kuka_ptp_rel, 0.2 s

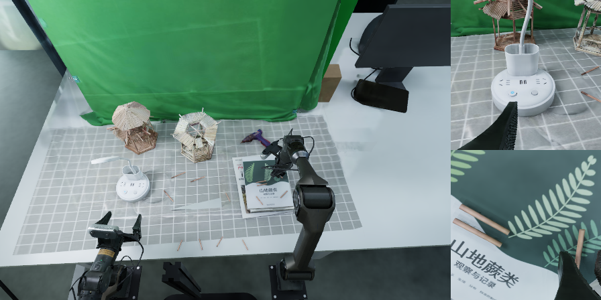R joints 0 115 -82 -1 64 -45, 382 -308 67, 1 0 -100, 69 -73 0, 22. L joints -6 -1 0 -4 19 4, 176 277 140, 95 -10 -28, -11 -99 -1, 100. Camera -111 -49 1025, 54 -3 -84, -2 -100 2

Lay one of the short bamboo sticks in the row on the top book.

R: PTP_REL {A1 -0.08, A2 0.21, A3 0.28, A4 -0.01, A5 -0.58, A6 -0.07}
R: GRIP(20.7)
